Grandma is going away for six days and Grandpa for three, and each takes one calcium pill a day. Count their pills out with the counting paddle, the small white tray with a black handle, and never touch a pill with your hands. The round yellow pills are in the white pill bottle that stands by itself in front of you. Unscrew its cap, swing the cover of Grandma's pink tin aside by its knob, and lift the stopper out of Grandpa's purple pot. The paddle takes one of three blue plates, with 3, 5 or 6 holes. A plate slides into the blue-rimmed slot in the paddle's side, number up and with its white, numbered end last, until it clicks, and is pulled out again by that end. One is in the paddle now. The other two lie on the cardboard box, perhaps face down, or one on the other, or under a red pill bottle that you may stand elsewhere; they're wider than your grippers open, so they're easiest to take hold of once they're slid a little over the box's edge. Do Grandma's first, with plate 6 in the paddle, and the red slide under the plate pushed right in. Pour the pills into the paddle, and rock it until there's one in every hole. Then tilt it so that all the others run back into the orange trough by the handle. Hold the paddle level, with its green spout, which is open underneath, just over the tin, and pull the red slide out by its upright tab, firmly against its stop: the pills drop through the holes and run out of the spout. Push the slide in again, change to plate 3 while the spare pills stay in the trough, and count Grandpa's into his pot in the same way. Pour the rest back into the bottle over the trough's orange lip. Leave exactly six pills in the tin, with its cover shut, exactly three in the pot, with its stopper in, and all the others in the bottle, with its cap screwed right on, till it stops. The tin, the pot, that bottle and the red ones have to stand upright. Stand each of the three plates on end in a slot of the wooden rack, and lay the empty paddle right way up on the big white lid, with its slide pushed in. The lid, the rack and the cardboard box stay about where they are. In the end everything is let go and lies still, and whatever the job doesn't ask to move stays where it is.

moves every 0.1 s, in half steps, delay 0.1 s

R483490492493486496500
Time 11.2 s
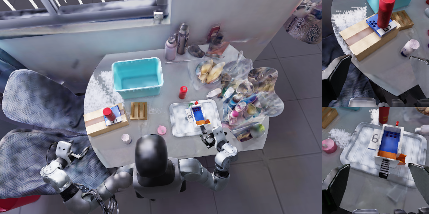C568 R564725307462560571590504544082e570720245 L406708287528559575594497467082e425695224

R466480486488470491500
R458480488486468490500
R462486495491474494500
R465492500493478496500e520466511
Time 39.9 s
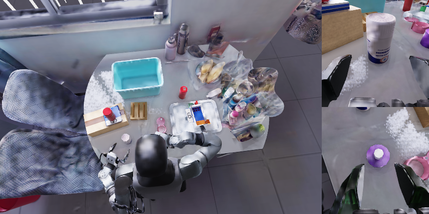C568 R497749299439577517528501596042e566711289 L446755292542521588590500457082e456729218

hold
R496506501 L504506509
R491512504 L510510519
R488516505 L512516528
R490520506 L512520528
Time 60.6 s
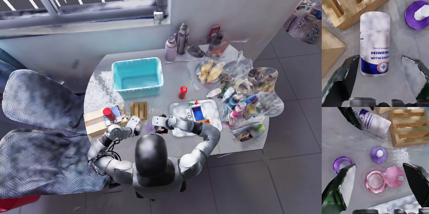C568 R495740320438577512510493599066e562700297 L463757318519592534585502448059e424712276

L502490509
L501488515
L499488514
L499488514
L499488514
L499488514
L499488514
L499488514
L499488514
L499488514
L499488514
L499488514
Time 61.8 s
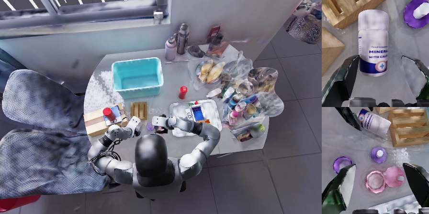C568 R495740320438577512510493599066e562700297 L463757317519592534585502448059e424713275

L498490510
L499494506
L499496504
L499496504
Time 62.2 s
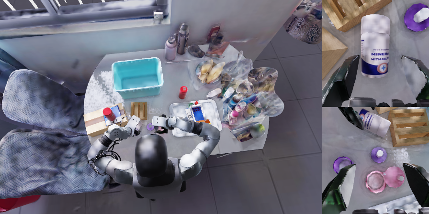C568 R495740320438577512510493599066e562700297 L463756319519591536586502448059e424712276

L499496504
L499496504
L499496504
L499496504
L499496504
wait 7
L500504502
L499506506
L498508510504498501500
L495510511506496501500
L497510512506496499500
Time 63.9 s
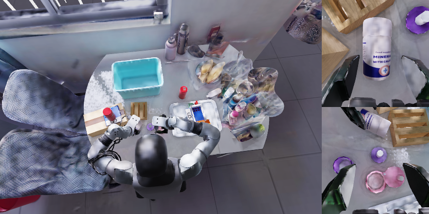C568 R495740320438577512510493599066e562700297 L463757320519591537586502449059e424713276

L499508512
L501510513
L500512510504498501500
L500514510
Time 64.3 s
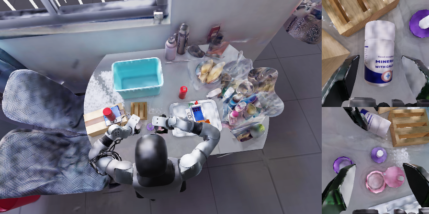C568 R495740320438577512510493599066e562700297 L463758322520590539587503450059e425714276

L499514506
L501514506
L499514506
L501516504
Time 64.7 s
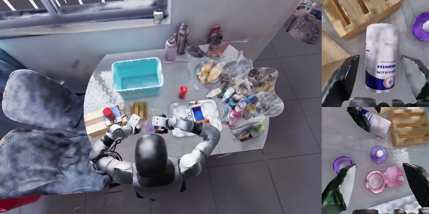C568 R495740320438577512510493599066e562700297 L463760323519589540587504451059e425715276

L501516504
L501516504
L501514504
L501516504
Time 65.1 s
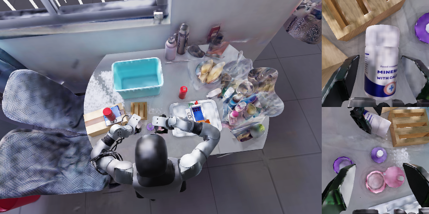C568 R495740320438577512510493599066e562700297 L463762324519589540587504451059e426716276

L503516505
L501516504
L501514504
L500510502
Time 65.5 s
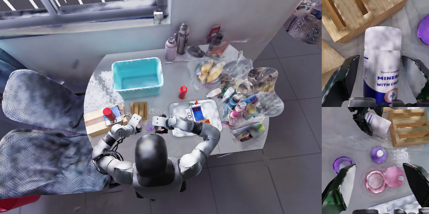C568 R495740320438577512510493599066e562700297 L464764325519590540587503451059e427717277

L500508500
L500504500
L500504500
L500504500
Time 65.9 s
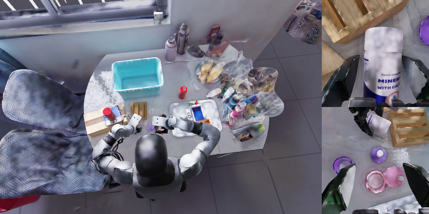C568 R495740320438577512510493599066e562700297 L464764325519590540587504451059e427717277

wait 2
L500502500501500502460
L500502500502500500460
L500502498502500500460
L500502498500500500460
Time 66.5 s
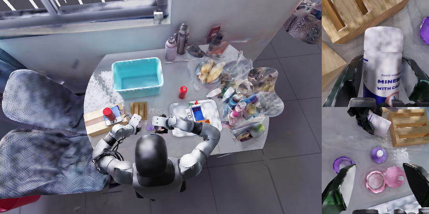C568 R495740320438577512510493599066e562700297 L464765325519590540587504451046e427718277

L500502500500500500460
hold
hold
hold
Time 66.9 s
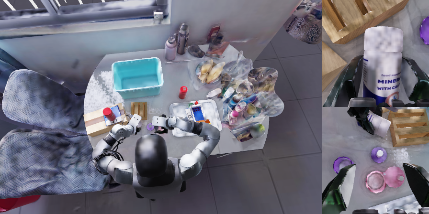C568 R495740320438577512510493599066e562700297 L464765325519589541587504451046e427718277

hold
L499484496504500499490
L498466491507500496490
L500460490520500486490
L505464495530500477490
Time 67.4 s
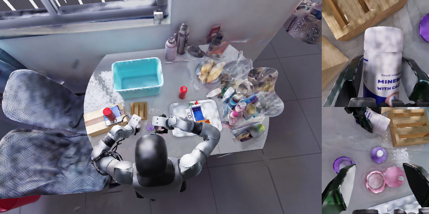C568 R495740320438577512510493599066e562700297 L463763324519588543587505451046e426717274

L506466501539500475490
L507458512545500474490
L507456512547500474490
L506458510549500477490
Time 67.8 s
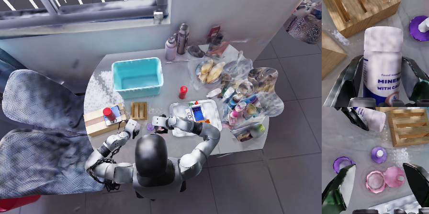C568 R495740320438577512510493599066e562700297 L463760321531576557588500453046e421716262

L504458507551500477490
L503458505550502479490
L500460502550502479490
L500462502550502479490e521526439
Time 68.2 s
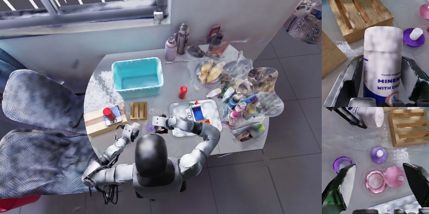C568 R495740320438577512510493599066e562700297 L463757319539556574589499454046e421717249

L497468497548502481490e528534443
L496472493547502483490
L495480488543502486490
L497486487536502486490
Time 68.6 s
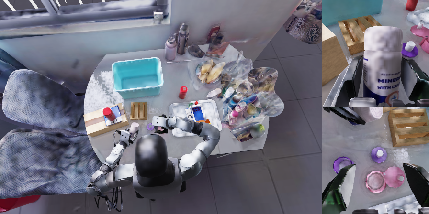C568 R495740320438577512510493599066e562700297 L462753319544529585589499455046e425722240

L499490485528502488490
L500496484526504488490
L500498482524502487490
L498498481524502487490
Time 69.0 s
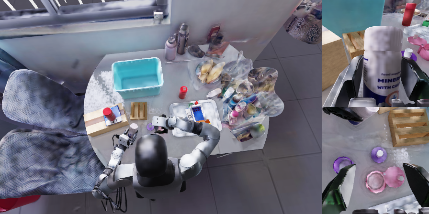C568 R495740320438577512510493599066e562700297 L461752317545510589589500455046e431727237

L502496484518502492490
L502498490510502494490
L504500493
L503500495
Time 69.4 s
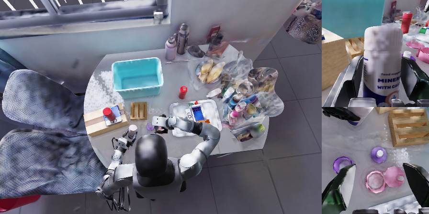C568 R495740320438577512510493599066e562700297 L461752316546499589589501454046e434730236

L503498495
L503498495
L503498495
L503498495
L503498495
L503498495
L503498497
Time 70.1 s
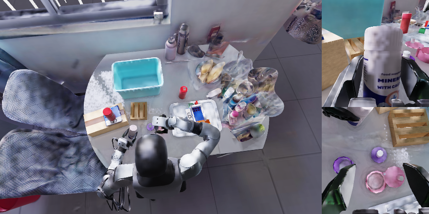C568 R495740320438577512510493599066e562700297 L461752315546499589589501454046e434730236

hold
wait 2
L500504498
L500508500
L500510500
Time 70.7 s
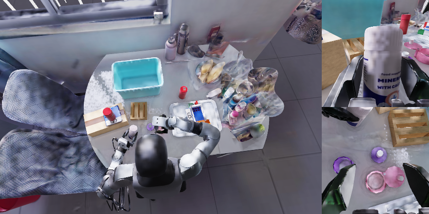C568 R495740320438577512510493599066e562700297 L461752315546498589589500454046e434731236

L500512500
L500512500
L500510500
L500512500
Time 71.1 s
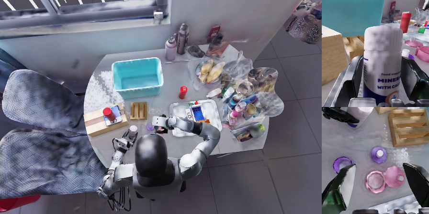C568 R495740320438577512510493599066e562700297 L461753315546499589589500454046e435731236

L502512500
L502512500
L502516499
L500520498
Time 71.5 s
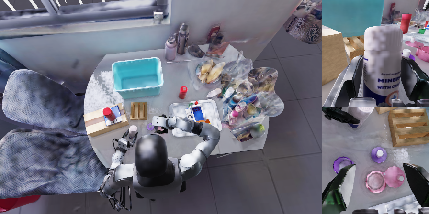C568 R495740320438577512510493599066e562700297 L461754315546497589589500454046e436732237

L502522499
L501522496493502502490
L500500500500500500490
hold
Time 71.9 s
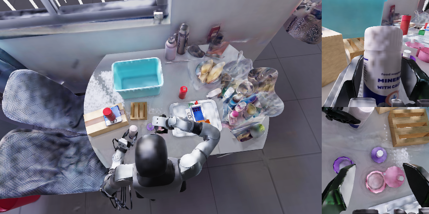C568 R495740320438577512510493599066e562700297 L461754316546494589589501454046e437733238

hold
hold
L500506500500500500509
L500508500
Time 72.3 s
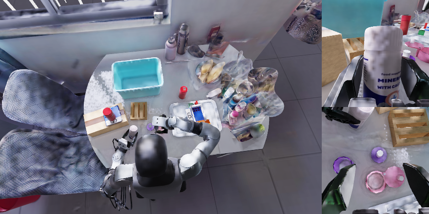C568 R495740320438577512510493599066e562700297 L461754316546495589589500454046e437733238

L500508500
L500508500
L497508495493500502500
L494510490491500504500
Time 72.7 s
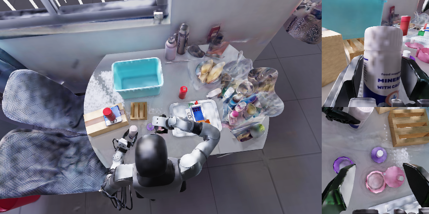C568 R495740320438577512510493599066e562700297 L461754316546494589589501454046e437733238

L493508486490500506500
L493510486490500506500
L493510488490500506500
L493512488491500504500
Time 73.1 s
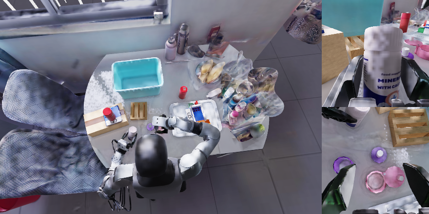C568 R495740320438577512510493599066e562700297 L460754314546498589589501454046e435731236

L494512490491500504500
L494514490491500504500
L495514488489500503500
L494516490489498503500
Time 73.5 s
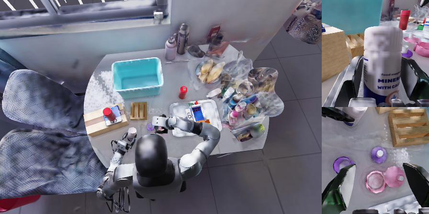C568 R495740320438577512510493599066e562700297 L460754312547501588588502453046e434730235

L494514492491498502500
L495514495493498502500
L497514495493500502500
L497514495493500502500
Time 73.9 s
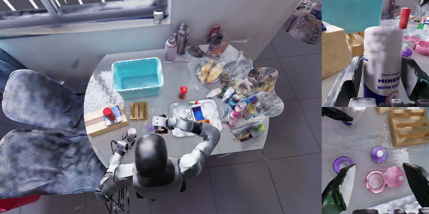C568 R495740320438577512510493599066e562700297 L459754311546502589589501454046e434729234

L497514497493500502500
L497514497
L497514497
L497514497
L497514497
L497514497
L497512497
L497512497
L499508498500498498500
L499506498505500497500
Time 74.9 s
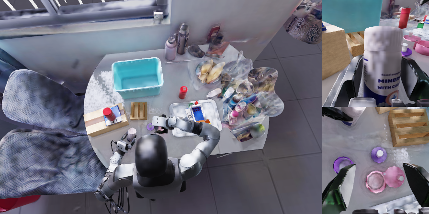C568 R495740320438577512510493599066e562700297 L459754311547503588588502453046e434729234

L499504498510500494500
L500502500510500494500
L500500500512500495500
L502498500512500495500
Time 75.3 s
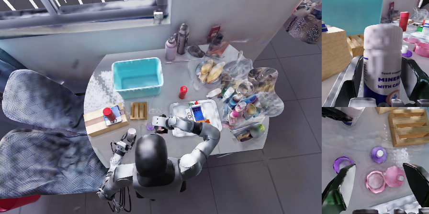C568 R495740320438577512510493599066e562700297 L459754311547496588588502453046e436731235

L502502499507500496500
L502504499
L502506499500500498514
L502510499
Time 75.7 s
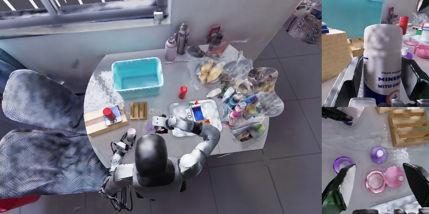C568 R495740320438577512510493599066e562700297 L459755311546493588589502454049e437733236

L501500496502500499494
L499494494502502499487
L498490491502502500492
L498492491
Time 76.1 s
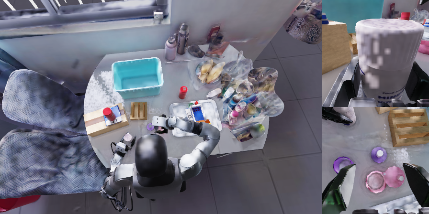C568 R495740320438577512510493599066e562700297 L458757310546495589589501454047e438733236

L498492491502500500500
L498492491
L496492491502500500500
L496492493502500500500
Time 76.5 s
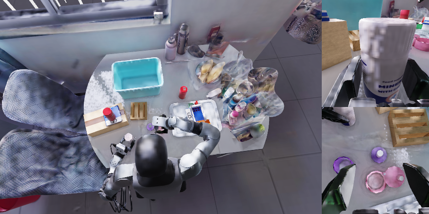C568 R495740320438577512510493599066e562700297 L458758308546498589589501454046e437732234

L497490495
L500490500
L501490502
L501490502
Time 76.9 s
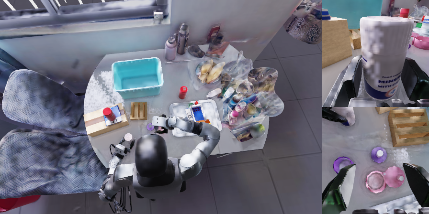C568 R495740320438577512510493599066e562700297 L457758307546499589589501454046e437731233

L501490502
L501490502
L501490502
L501492502
L500496500
hold
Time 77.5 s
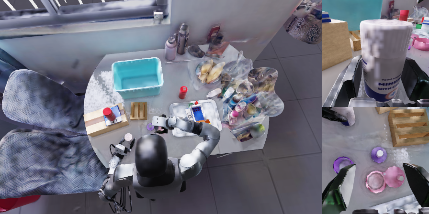C568 R495740320438577512510493599066e562700297 L457757308546498589589501454046e437731234

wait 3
L500498500500500500510
L500500500500500500510
L502500500500500500506
hold
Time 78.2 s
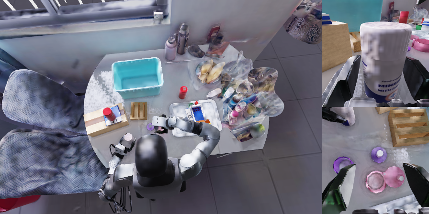C568 R495740320438577512510493599066e562700297 L457756308546497589589501454055e436731233

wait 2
L502506500490500506500
L504512499482500508500
L509516498477502511500
L508516500477502511500
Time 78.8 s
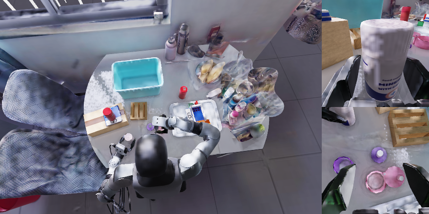C568 R495740320438577512510493599066e562700297 L457757308546504589589501454055e435729233

L506512499484502508500
L506512499484502508500
L506514499481500510500
L506512499484502508500
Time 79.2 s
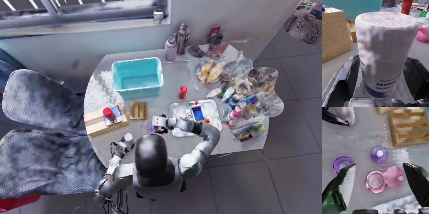C568 R495740320438577512510493599066e562700297 L458759308545515588589500454055e432726232

L507508498491502504460
L502506499496500501460
L502504499498500501460
L503504497498502501460
